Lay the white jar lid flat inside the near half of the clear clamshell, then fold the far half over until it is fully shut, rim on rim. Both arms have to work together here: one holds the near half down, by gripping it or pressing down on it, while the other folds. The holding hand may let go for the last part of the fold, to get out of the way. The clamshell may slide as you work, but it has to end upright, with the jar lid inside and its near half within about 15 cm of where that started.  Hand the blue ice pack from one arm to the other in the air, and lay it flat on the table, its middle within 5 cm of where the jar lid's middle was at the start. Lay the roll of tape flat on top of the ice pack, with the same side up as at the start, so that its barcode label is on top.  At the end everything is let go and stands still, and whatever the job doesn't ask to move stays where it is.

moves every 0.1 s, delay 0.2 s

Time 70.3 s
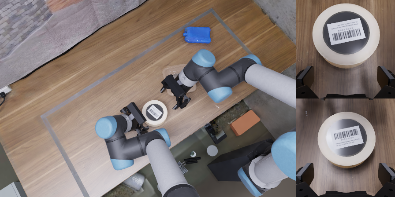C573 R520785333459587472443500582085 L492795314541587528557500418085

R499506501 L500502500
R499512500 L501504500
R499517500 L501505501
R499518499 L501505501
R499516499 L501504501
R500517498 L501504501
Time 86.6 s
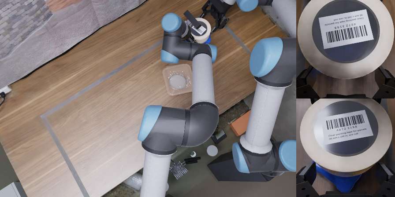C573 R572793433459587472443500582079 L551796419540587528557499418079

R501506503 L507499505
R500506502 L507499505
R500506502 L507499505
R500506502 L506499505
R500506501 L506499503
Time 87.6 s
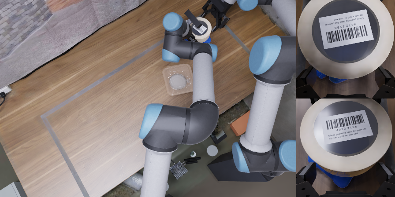C573 R573796436459587472443500582079 L553799422540587527557499418079

R499507500 L505500502
R499507500 L505500502
R499507500 L505500502
R499507500 L505500502
R499507500 L505500502
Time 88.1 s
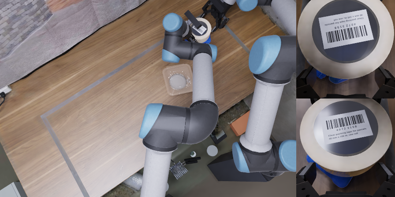C573 R573797436459587472443500582079 L553800422540587527557499418079

R499506500 L505499502
R499505499 L505498502
R499504499 L505497502
R499504499 L505497502
R499503500 L505497502
R499503500 L505497502
R499503500 L505497502
R499504499 L505497502
R499504499 L505497502
R499503499 L505497502
R499503499 L505497502
R499503499 L505497502
R499503499 L505497502
R499503499 L505497502
R500503500 L503497501
R502503502 L502497499
R504503503500500500506 L500497498501501499506
R505502504500500500506 L497496498501501499506
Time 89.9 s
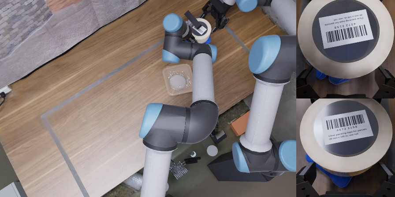C573 R573798436459587472443500582079 L553801422540587527557499418079

R507498505500501500506 L494491497501501500505
R509493506 L491486496
R508493505 L492486497
R507490504 L493485498
R506487504 L494483498
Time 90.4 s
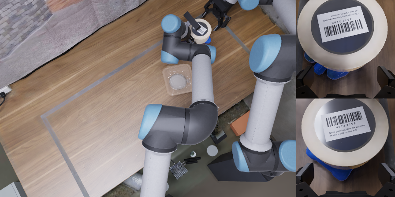C573 R575797438459587472444500583085 L551800420541587527556499417085

R507484505 L492479497
R507483505 L492479497
R508483505 L492479497
R507483504 L492480498
R507483505 L492480498
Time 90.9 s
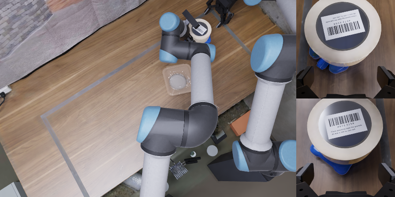C573 R577793439459587472444500583085 L550794418541587527556499417085

R507482505 L492480497
R508482505 L492479497
R507482504 L492479497
R507482504 L492480498
R507483505 L492480498
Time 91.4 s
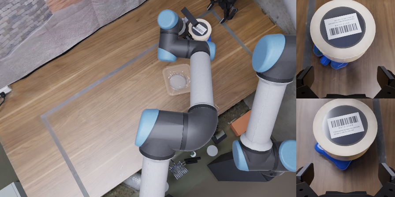C573 R580785441459587472444500583085 L547787417541587527556499417085

R506488504 L494486499
R504494502 L496490500
R502497501 L497494501
R502497501 L497494501
R502497501 L498496501
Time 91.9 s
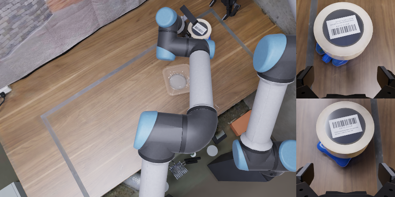C573 R581781442459587472444500583085 L546783416541587527556499417085

R502498500 L499497500
hold
hold
hold
hold
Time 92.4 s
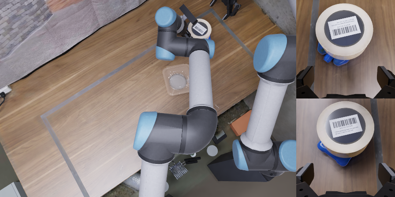C573 R582780442459587472444500583085 L545781416541587528556500417085

hold
hold
hold
hold
hold
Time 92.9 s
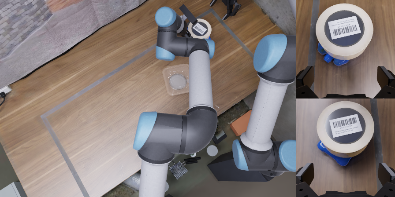C573 R582780442459587472444500583085 L545781416541587528556500417085

hold
hold
hold
hold
hold
